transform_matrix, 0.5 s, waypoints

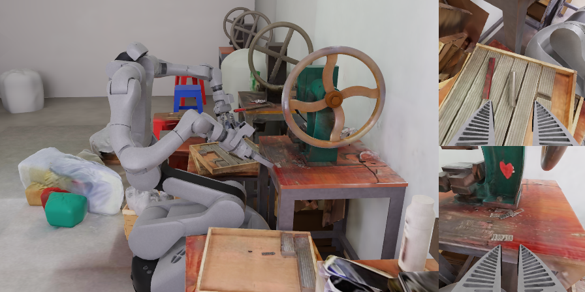R 567 -115 238, 77 28 -57, 34 -94 0, 30. L 357 491 174, 30 -30 -90, -70 -71 0, 71. Camera 527 -1768 915, -9 93 -34, 99 10 0
right matrix: 0.539 0.344 0.769 0.567 0.195 -0.939 0.284 -0.115 0.819 -0.003 -0.573 0.238; gripper: 0.030
left matrix: 0.644 -0.703 0.302 0.357 -0.635 -0.712 -0.302 0.491 0.427 0.002 -0.904 0.174; gripper: 0.071

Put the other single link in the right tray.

right matrix: 0.538 0.366 0.759 0.589 0.205 -0.931 0.303 -0.045 0.818 -0.007 -0.576 0.264; gripper: 0.036
left matrix: 0.644 -0.703 0.301 0.357 -0.635 -0.711 -0.301 0.491 0.426 0.003 -0.905 0.174; gripper: 0.072
